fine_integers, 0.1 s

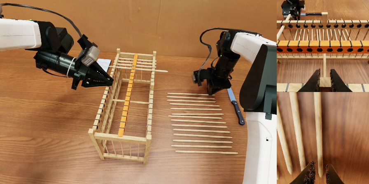R 485 -317 26, 1 -1 -100, 100 4 1, 14. L 351 79 187, -3 -91 -41, -100 4 0, 12. Camera 23 -31 523, 66 3 -75, 7 -100 2
48548,-31663,2600,21677,22552,-7,1443,35123,7925,18690,14772,-15332,9594,1200

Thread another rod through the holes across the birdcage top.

48390,-31664,1410,21775,22654,-63,1409,35200,8016,18006,14860,-15355,9306,0
